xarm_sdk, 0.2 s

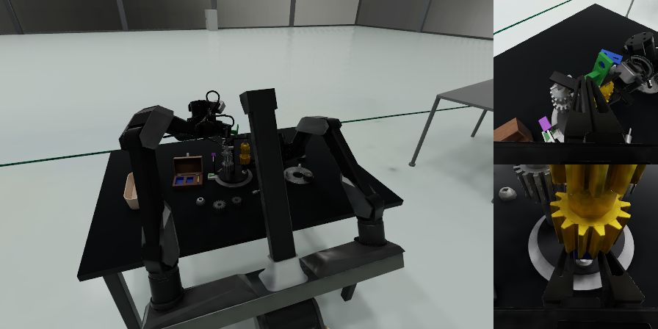R 428 -33 62, 26 92 -29, 96 -27 0, 22. L 427 39 254, 66 -68 -33, -72 -69 -1, 0. Camera -512 246 680, 81 -25 -53, -29 -96 0
right.set_servo_cartesian([427.8, -32.6, 61.6, -179.7, -73.4, 74.2])
right.set_gripper_position(199)
left.set_servo_cartesian([427.3, 39.3, 253.8, -178.9, -70.7, -47.0])
left.set_gripper_position(0)

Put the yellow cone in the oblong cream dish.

right.set_servo_cartesian([428.4, -32.7, 62.8, -182.1, -74.0, 76.6])
right.set_gripper_position(0)
left.set_servo_cartesian([421.5, 45.2, 257.9, -180.1, -70.1, -45.8])
